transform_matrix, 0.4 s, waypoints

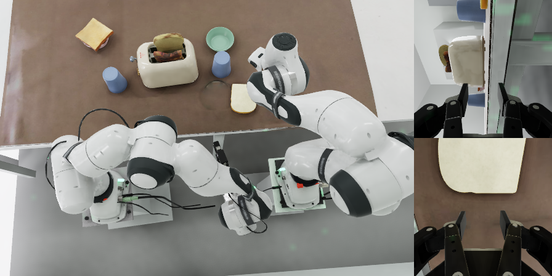R 302 -273 67, 0 1 -100, 100 -4 0, 50. L 108 -69 12, 97 26 0, 0 1 -100, 42. Camera -178 -26 1145, 27 -1 -96, -7 -100 -1
right matrix: 0.043 0.999 -0.002 0.302 0.999 -0.043 0.007 -0.273 0.007 -0.002 -1.000 0.067; gripper: 0.050
left matrix: 0.257 0.001 0.966 0.108 -0.966 0.006 0.257 -0.069 -0.006 -1.000 0.002 0.012; gripper: 0.042

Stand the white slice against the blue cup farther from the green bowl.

right matrix: 0.043 0.999 0.000 0.303 0.999 -0.043 0.006 -0.272 0.006 0.000 -1.000 0.042
left matrix: 0.257 -0.001 0.966 0.108 -0.966 0.003 0.257 -0.070 -0.003 -1.000 0.000 0.012
